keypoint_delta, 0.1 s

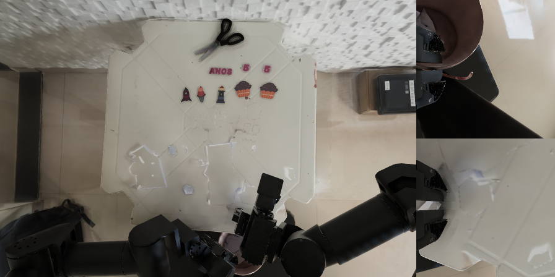R 66 881 -153, 0 100 1, 95 1 -32, 12. L 10 931 -314, 46 71 -53, -59 -20 -78, 10. Camera 895, -5 100 7, 100 5 0

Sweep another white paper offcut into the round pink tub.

R494500484506501494498500500 L500500500506502508494498492
